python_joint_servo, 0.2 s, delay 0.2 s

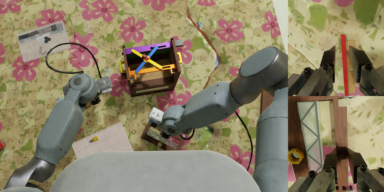R joints 3 73 -112 89 98 -25 27, 252 -97 13, 1 2 -100, 88 -48 0, 17. L joints 59 -69 -7 -88 61 42 68, 402 209 74, 19 4 -98, -92 -36 -19, 20. Camera 97 6 1200, 26 0 -97, -2 -100 0
right.servo_j([0.059, 1.266, -1.960, 1.552, 1.710, -0.433, 0.463])
right.gripper.move(0.017)
left.servo_j([1.032, -1.204, -0.114, -1.537, 1.059, 0.735, 1.185])
left.gripper.move(0.020)

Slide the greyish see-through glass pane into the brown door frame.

right.servo_j([0.073, 1.280, -1.985, 1.544, 1.729, -0.418, 0.461])
right.gripper.move(0.000)
left.servo_j([1.032, -1.290, -0.174, -1.471, 1.147, 0.744, 1.203])
left.gripper.move(0.021)
